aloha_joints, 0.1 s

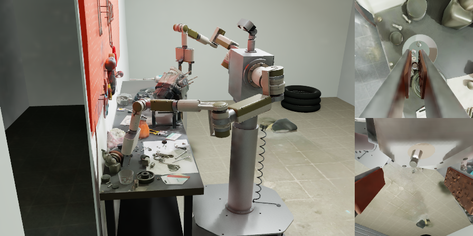R joints 28 12 -111 106 115 -5, 308 -480 360, -2 -2 -100, 66 -75 0, 84. L joints 8 60 -60 -82 70 -17, 701 372 106, 23 -5 -97, -25 -97 -1, 8. Camera 609 1837 867, -10 -93 -34, -99 11 0
[0.133, 1.054, -1.052, -1.427, 1.229, -0.303, 0.10, 0.493, 0.210, -1.930, 1.852, 2.002, -0.095, 1.00]

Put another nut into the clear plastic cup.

[0.227, 1.134, -0.913, -1.407, 1.150, -0.255, 0.01, 0.493, 0.210, -1.930, 1.852, 2.002, -0.095, 1.00]
